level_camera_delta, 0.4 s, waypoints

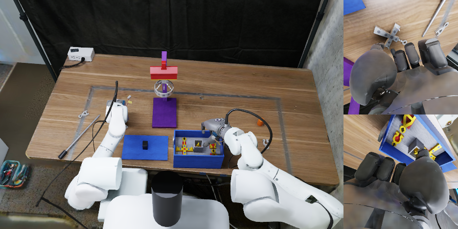R 158 1132 698, -35 94 2, -3 1 -100, 52, tips 6 -129 241, 10 -196 245, 17 -136 140, 37 -141 133, 51 -143 120. L -227 1248 897, 2 100 -1, -48 2 87, 25, tips -36 146 237, -34 178 238, -8 145 143, 13 145 141, 30 153 122. Camera 1292, 1 81 59, 100 -1 0

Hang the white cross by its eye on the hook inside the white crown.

R500500500500500500502t500500500i500501500m500500500 L492486486501544501502r500500500
